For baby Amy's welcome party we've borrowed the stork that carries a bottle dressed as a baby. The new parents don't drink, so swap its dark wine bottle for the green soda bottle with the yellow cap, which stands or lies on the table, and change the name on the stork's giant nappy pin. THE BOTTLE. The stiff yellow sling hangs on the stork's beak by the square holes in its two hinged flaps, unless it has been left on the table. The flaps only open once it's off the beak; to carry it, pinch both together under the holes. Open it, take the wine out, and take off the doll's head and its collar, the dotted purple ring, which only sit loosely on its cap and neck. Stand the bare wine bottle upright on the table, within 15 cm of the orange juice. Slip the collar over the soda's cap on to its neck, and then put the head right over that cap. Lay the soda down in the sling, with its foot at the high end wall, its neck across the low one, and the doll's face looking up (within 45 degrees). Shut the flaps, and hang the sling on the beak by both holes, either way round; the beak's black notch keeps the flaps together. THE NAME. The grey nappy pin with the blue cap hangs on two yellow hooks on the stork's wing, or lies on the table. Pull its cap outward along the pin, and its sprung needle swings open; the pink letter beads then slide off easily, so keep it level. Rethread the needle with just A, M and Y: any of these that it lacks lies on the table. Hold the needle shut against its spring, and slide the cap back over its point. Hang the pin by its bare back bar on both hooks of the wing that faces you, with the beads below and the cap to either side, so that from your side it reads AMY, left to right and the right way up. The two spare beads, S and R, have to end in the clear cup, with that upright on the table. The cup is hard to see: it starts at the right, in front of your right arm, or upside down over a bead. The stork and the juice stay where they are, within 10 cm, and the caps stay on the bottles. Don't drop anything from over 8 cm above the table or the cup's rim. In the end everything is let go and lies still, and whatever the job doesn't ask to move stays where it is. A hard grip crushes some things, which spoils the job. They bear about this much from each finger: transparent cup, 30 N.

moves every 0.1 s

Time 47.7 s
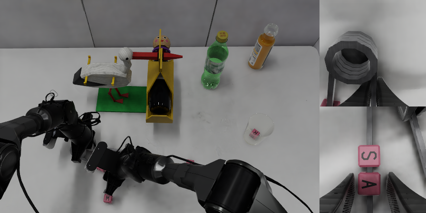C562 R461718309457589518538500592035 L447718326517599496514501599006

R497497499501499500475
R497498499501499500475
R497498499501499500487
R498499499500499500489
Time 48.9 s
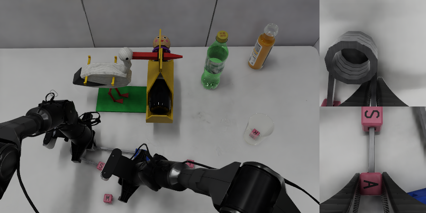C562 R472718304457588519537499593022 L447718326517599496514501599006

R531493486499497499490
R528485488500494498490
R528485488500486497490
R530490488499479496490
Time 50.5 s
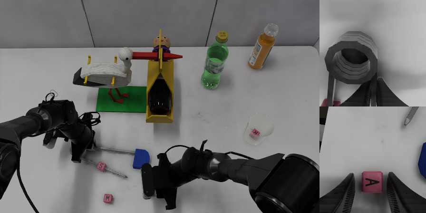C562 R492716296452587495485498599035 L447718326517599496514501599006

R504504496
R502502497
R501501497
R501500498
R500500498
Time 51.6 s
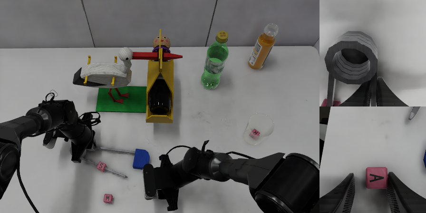C562 R493717295452588493486500599035 L447718326517599496514501599006

R507472505503504499500
R502466509505507497500
R484472513508513497500
R467478516511518499500
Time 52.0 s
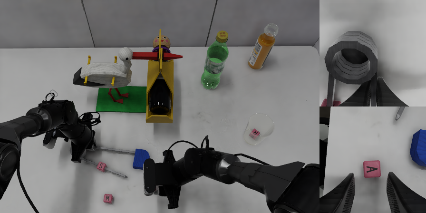C562 R493709296456590499495499600035 L447718326517599496514501599006

R455483519514520503500
R450485523515522508500
R449491523512520512500
R448495522509519516500
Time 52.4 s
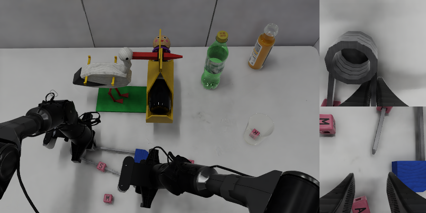C562 R480708301456587520518487597035 L447718326517599496514501599006

R446498520504515520500
R445499519501513523500
R450499516498508522500
R456497514496505520500
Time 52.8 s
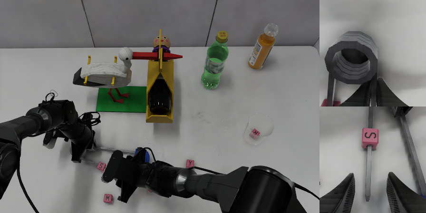C562 R467712306446579529536491593035 L447718326517599496514501599006

R465495510496502516500
R471493506496499513500
R480491504498498509500
R486490502500498507500
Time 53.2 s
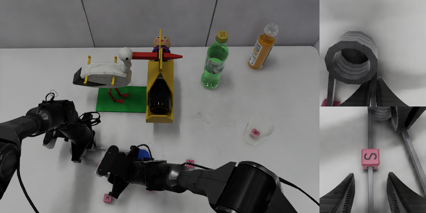C562 R462714308440575527539498592035 L447718326517599496514501599006

R489489501501498505500
R489490501501498505500
R490490501501498505500
R490490501501498505500
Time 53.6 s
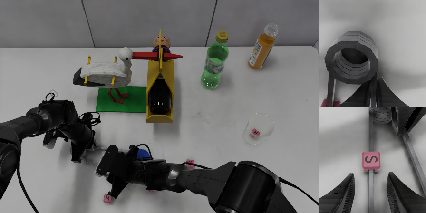C562 R460713309438574526538499592035 L447718326517599496514501599006

R492491500501499504500
R495494500
R497497500
R498497500
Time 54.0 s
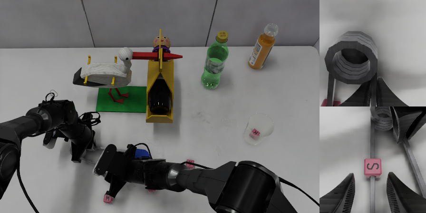C562 R459712309436572526537499593035 L447718326517599496514501599006

R499498500
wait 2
R493504500500499501500
R486509501
R485513502
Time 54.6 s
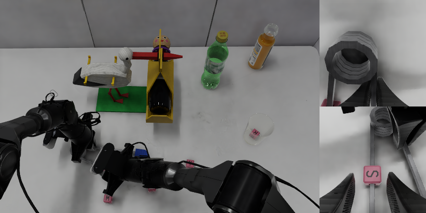C562 R456712310435571527537499593035 L447718326517599496514501599006

R487515503
R492513501
R494510500
R497507499
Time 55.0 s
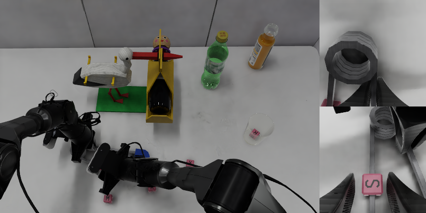C562 R454716311435571527537500593035 L447718326517599496514501599006

R498505498
R499503498
R500503498
R500503498500499499475
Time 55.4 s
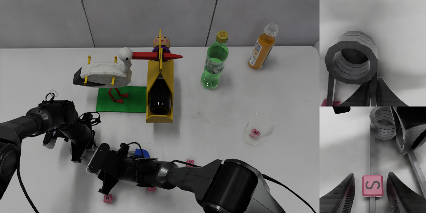C562 R453716311435571527537500593029 L447718326517599496514501599006

R500503498500499499475
R500503498500499500487
R500503497500499499489
R500503498500499499489
